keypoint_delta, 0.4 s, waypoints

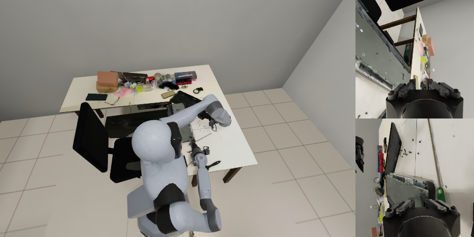R 107 1150 681, -17 44 88, 14 89 -43, 16. L 129 1022 872, -79 26 56, -11 -95 29, 22. Camera 1192, 0 79 61, 100 0 0

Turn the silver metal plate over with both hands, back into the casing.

R502499486498495502500505497 L500500500500499499500499499
